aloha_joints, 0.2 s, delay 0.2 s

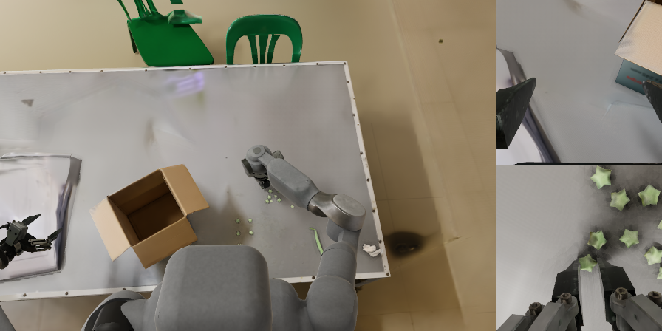R joints -7 70 -48 61 149 13 73, 528 -114 12, 4 -7 -100, -86 -51 0, 17. L joints 102 -45 -87 -86 -24 10 74, 305 582 274, 71 -38 -59, -49 -87 -3, 88. Camera -1 -36 1453, 39 -1 -92, 0 -100 1
[1.783, -0.782, -1.525, -1.507, -0.426, 0.179, 1.285, 1.00, -0.123, 1.215, -0.834, 1.062, 2.598, 0.228, 1.271, 0.19]

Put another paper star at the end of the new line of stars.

[1.783, -0.782, -1.525, -1.507, -0.426, 0.179, 1.285, 1.00, -0.118, 1.208, -0.831, 1.076, 2.599, 0.229, 1.281, 0.15]
